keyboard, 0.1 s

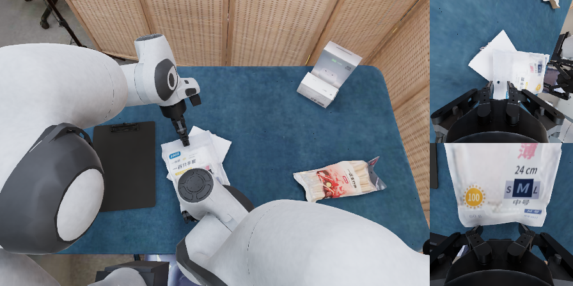R -17 786 88, 6 100 -4, 94 -4 35, 85. L -102 753 325, 18 89 -42, 31 -46 -83, 36. Camera 837, 0 93 38, 100 0 0

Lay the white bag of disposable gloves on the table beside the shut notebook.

R> d6 s3 e5 x1 L> d27 s1 e5
